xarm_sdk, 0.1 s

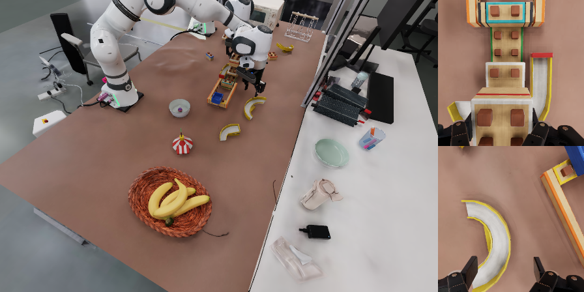R 664 -207 111, 0 0 -100, -94 35 0, 75. L 459 40 114, 0 -1 -100, -99 -11 0, 64. Camera 851 -1151 851, -20 55 -81, 90 43 7
right.set_servo_cartesian([663.8, -206.9, 111.2, -179.8, 0.0, -110.6])
right.set_gripper_position(711)
left.set_servo_cartesian([459.0, 39.6, 113.6, 179.8, -0.3, -83.9])
left.set_gripper_position(615)

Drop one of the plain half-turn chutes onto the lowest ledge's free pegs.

right.set_servo_cartesian([664.1, -206.9, 111.3, -179.8, 0.0, -110.6])
right.set_gripper_position(707)
left.set_servo_cartesian([461.0, 39.7, 110.0, 179.9, -0.3, -83.8])
left.set_gripper_position(234)
